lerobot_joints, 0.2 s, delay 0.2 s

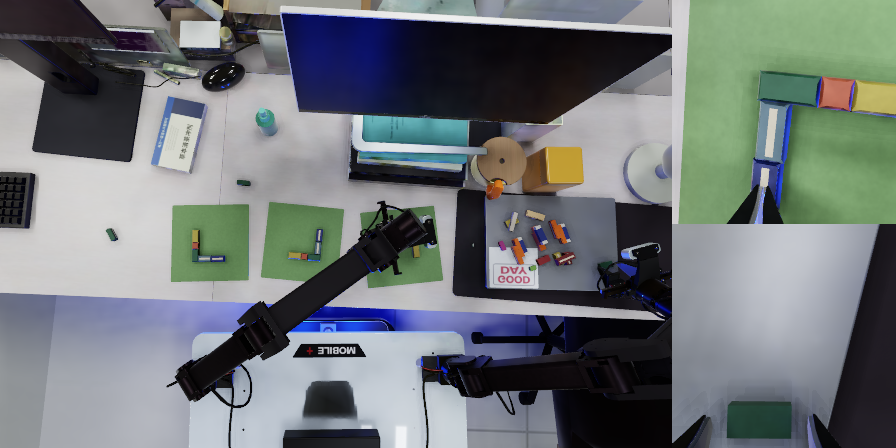R joints -70 131 107 -61 -32 -82, 243 -705 37, 48 11 -87, 24 -97 1, 47. L joints -55 143 130 -54 -4 26, 335 -165 35, 22 -30 -93, -97 -19 -16, 0. Camera 273 4 958, 9 -3 -100, -1 -100 3
{"right_j1.pos": -70.1, "right_j2.pos": 131.3, "right_j3.pos": 106.8, "right_j4.pos": -60.8, "right_j5.pos": -32.0, "right_j6.pos": -82.5, "right_grip.pos": 54, "left_j1.pos": -55.1, "left_j2.pos": 142.7, "left_j3.pos": 130.2, "left_j4.pos": -53.7, "left_j5.pos": -3.6, "left_j6.pos": 26.3, "left_grip.pos": 0}

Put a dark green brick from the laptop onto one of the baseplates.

{"right_j1.pos": -69.8, "right_j2.pos": 131.9, "right_j3.pos": 106.5, "right_j4.pos": -60.1, "right_j5.pos": -32.0, "right_j6.pos": -81.3, "right_grip.pos": 55, "left_j1.pos": -55.1, "left_j2.pos": 142.7, "left_j3.pos": 130.3, "left_j4.pos": -53.7, "left_j5.pos": -3.6, "left_j6.pos": 26.3, "left_grip.pos": 0}
